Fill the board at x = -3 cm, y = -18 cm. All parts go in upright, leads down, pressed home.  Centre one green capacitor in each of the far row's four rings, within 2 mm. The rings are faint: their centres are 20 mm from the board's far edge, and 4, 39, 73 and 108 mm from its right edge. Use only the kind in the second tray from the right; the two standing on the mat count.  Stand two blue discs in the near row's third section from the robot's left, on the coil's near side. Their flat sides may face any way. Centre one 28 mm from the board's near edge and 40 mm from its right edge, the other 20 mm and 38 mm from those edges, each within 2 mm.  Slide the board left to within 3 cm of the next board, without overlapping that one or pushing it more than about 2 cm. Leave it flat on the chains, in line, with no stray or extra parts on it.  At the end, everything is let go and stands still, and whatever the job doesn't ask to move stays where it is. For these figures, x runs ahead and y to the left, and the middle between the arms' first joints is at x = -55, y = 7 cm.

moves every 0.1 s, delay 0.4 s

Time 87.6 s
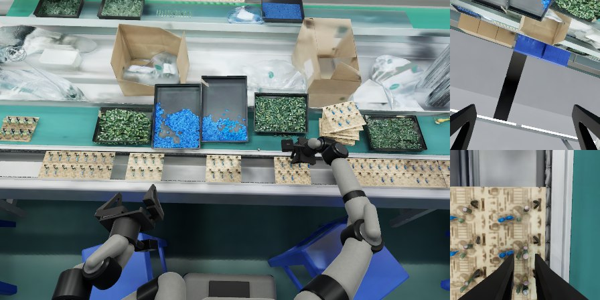C562 R573765382464593501507501600020e594697293 L452674316500537593405530488089e411721235

R462490510501505502500
R462489513501506501500
R463488512501504501500
R466491511502504501500
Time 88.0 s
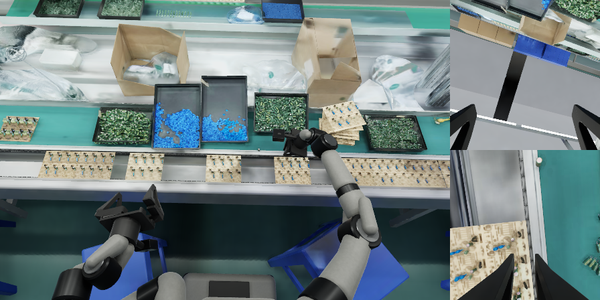C562 R562759387464593505514500599020e591695295 L452674316500537593405530488089e411721235

R476495510502505501500
R480497508501505501500
R482496507501504501500
R483495507501503501500
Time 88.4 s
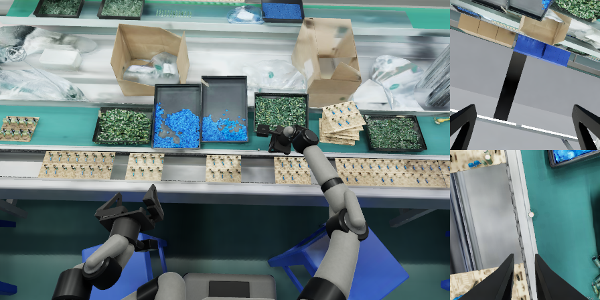C562 R548759391464593508522500597020e584695299 L452674316500537593405530488089e411721235

R488494506
R494497504
R497499503
R499501503
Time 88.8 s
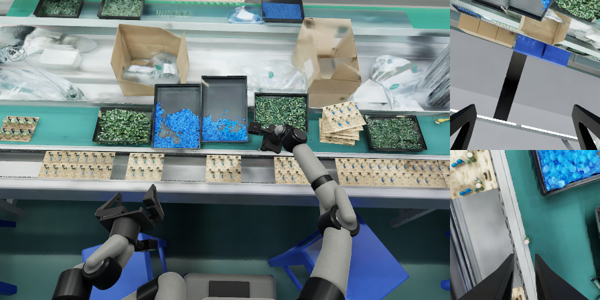C562 R543760392464593510527500596020e580696301 L452674316500537593405530488089e411721235

R499500503
R498499503e501505500
R497499503e501505500
R496499500
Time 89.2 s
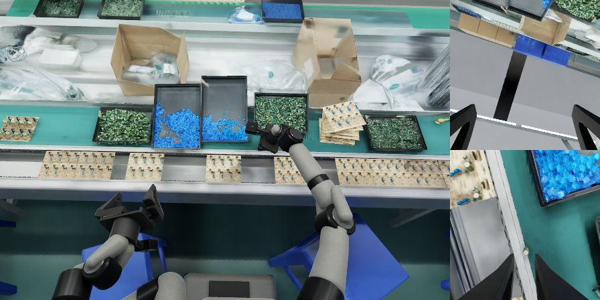C562 R542761393465593510528500596020e579697302 L452674316500537593405530488089e411721235

R497496500
R497493501
R497493501
R497493502
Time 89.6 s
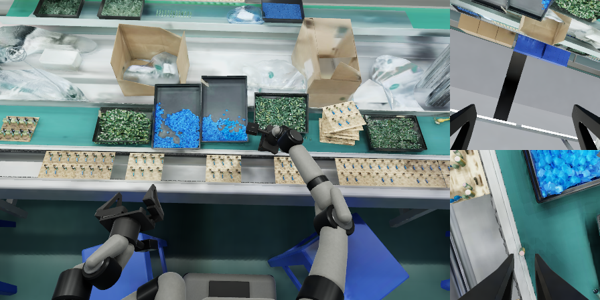C562 R543763393465593510529500596020e579699302 L452674316500537593405530488089e411721235

R498495501
R498496501
R499497501
R499498500
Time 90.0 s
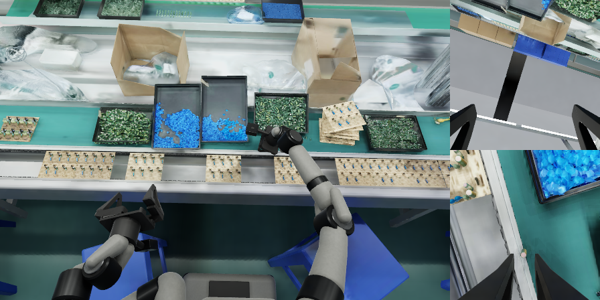C562 R542763393465593511528500596020e579699302 L452674316500537593405530488089e411721235

hold
hold
hold
R499502499
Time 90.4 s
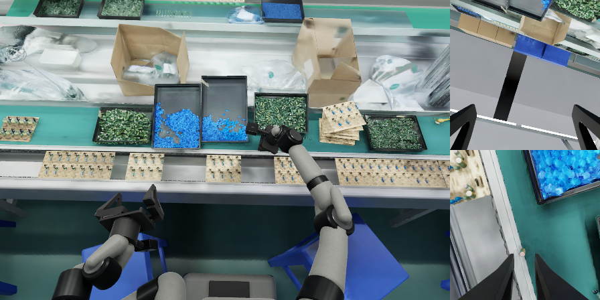C562 R542762394465593511528499596020e579699302 L452674316500537593405530488089e411721235

R499505499
R499508498
R500510498
R500511498
R501509499
R501506499
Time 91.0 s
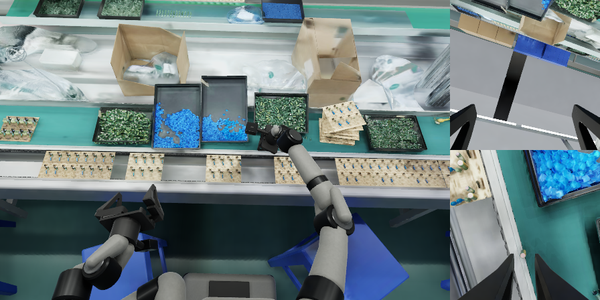C562 R542762394465593511528499596020e579699302 L452674316500537593405530488089e411721235

R499504499
R500504499
R501505500
R501505499
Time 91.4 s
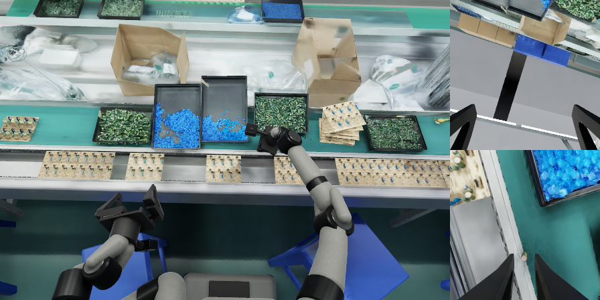C562 R541764393465593511528499596020e579700302 L452674316500537593405530488089e411721235

R499504499
R500502499
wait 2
R500500500500500500495
R500500500500500500495
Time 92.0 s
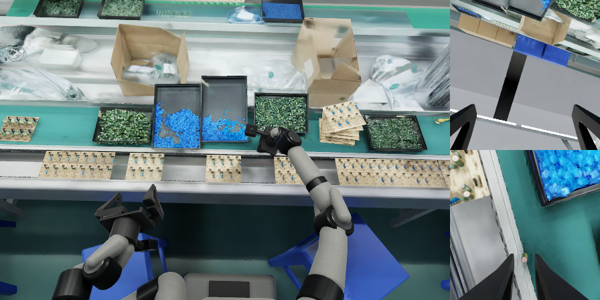C562 R542765393465593511528499596020e579700302 L452674316500537593405530488089e411721235

R500500500500500500492
R500500500500500500494
R500500500500500500495
R500500500500500500495
R500500500500500500495
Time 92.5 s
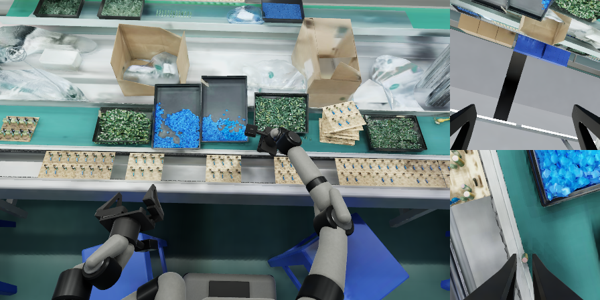C562 R541765393465593511528499596012e579700302 L452674316500537593405530488089e411721235

hold
hold
hold
R503492501500500500506
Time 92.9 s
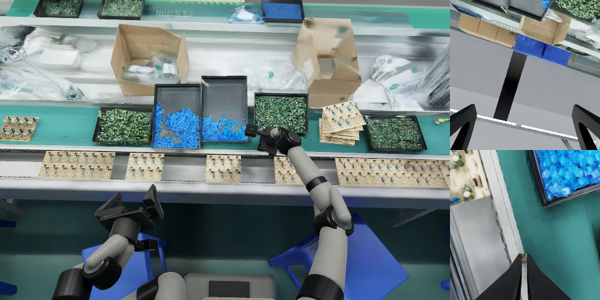C562 R541765393465593511528499596005e579700302 L452674316500537593405530488089e411721235

R507485501
R519481502500496500500
R533480502500493500500
R535485502500495499500
R540491498500496498500
R538494492500493499500
R539495491499494499500
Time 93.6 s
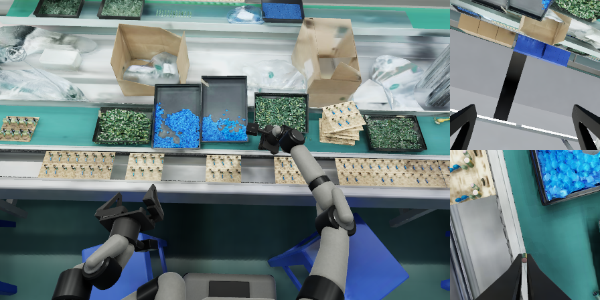C562 R544760393462592508521500598005e581698301 L452674316500537593405530488089e411721235

R530501486499494499500
R517507482499494499500
R511510481499494499500
R509508485499495500500
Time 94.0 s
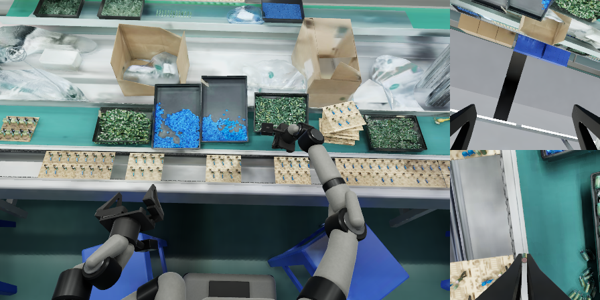C562 R559757391462592506513499599005e587696298 L452674316500537593405530488089e411721235

R509504490500497500500
R507503492500498499500
R505502494
R503504497
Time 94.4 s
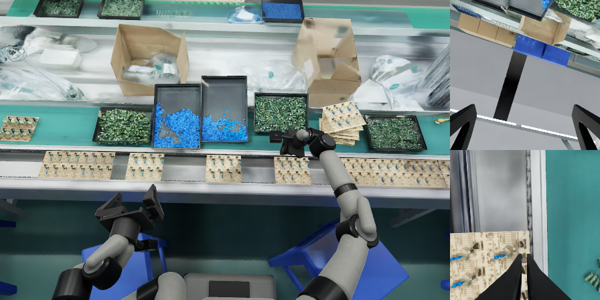C562 R563760385463593502505500600005e592696294 L452674316500537593405530488089e411721235

R502506500
R502507500
R502506500
R503505501
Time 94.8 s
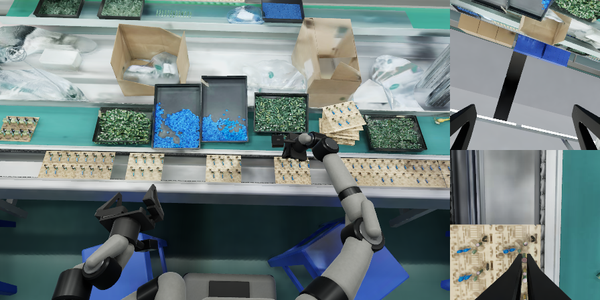C562 R564761382463593501503499600005e595696293 L452674316500537593405530488089e411721235

R503504501
R501502500
hold
hold
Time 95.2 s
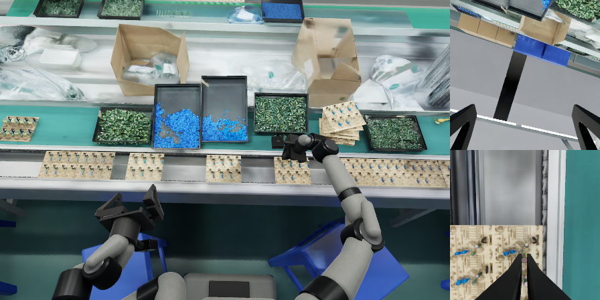C562 R565763382463593501503500600005e595697292 L452674316500537593405530488089e411721235

R502500501
R502500501
hold
R500503501
R500507502
R500506501
R501506500
R501506501
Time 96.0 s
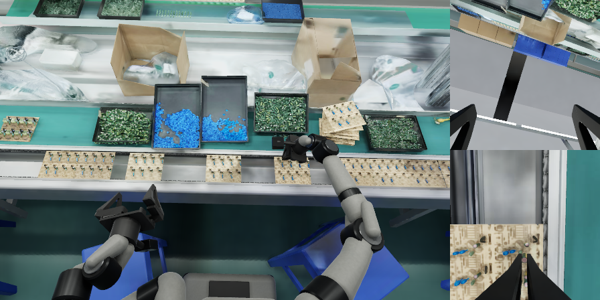C562 R565764382463593501503500600005e595698293 L452674316500537593405530488089e411721235

R501507501
R501508500
R501507499
R501506499
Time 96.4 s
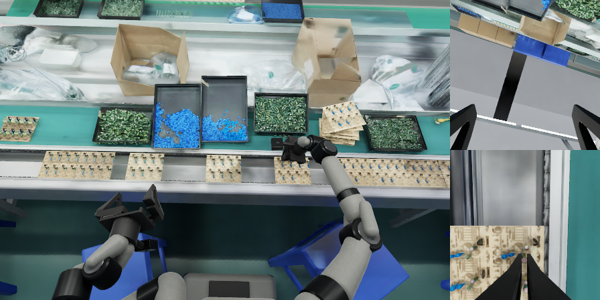C562 R565766382463593501503500600005e594699293 L452674316500537593405530488089e411721235

R501504499
R501504499
R501504499
R501504499
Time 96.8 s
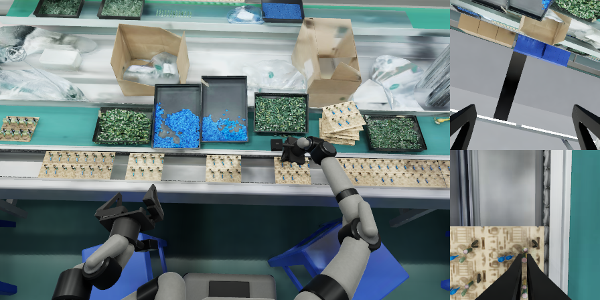C562 R565768382463593502503499600005e594699293 L452674316500537593405530488089e411721235

R501504499
R501503499
R501503499
R501503499
R501503499
R500500500499500500515
R500498500499500500515
R500492499499499500510
R499486497
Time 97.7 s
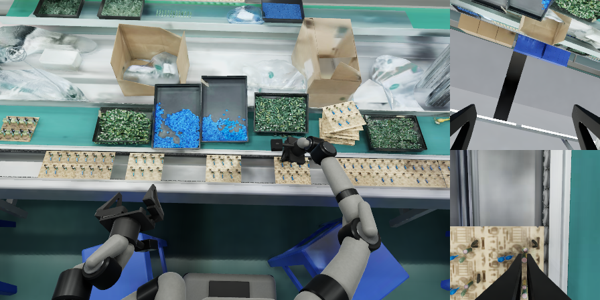C562 R565768383463593502503499600005e594700293 L452674316500537593405530488089e411721235

R491472503502504503500
R483459510505510505500
R479461515508514508500
R479472515508515508500
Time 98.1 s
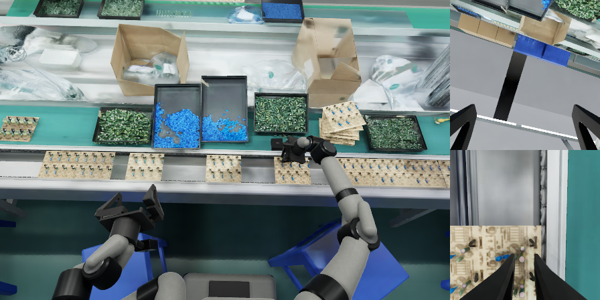C562 R565768383463593501503500600019e594699293 L452674316500537593405530488089e411721235

R478482514507516509500
R475485515506516509500
R471485516507516509500
R466486518507516509500
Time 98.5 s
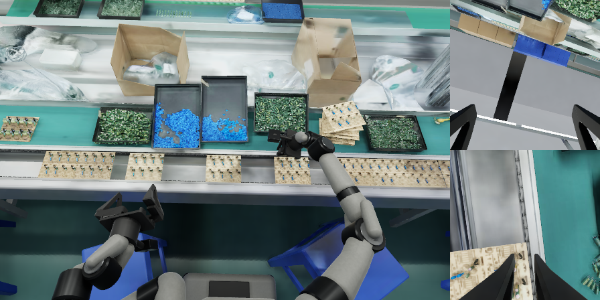C562 R557756388457589516521493598019e595696292 L452674316500537593405530488089e411721235

R472490509504508507500
R473491509503507507500e493515506
R472489516505513508500
R475493510504509506500
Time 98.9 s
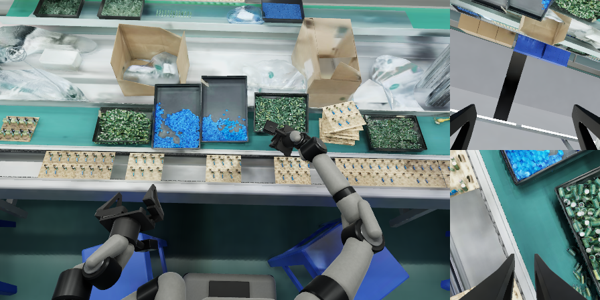C562 R548752395454581536546486588019e595699293 L452674316500537593405530488089e411721235

R466496507503507507500
R469493515505512508500
R473492511504509507500
R469495509504508507500
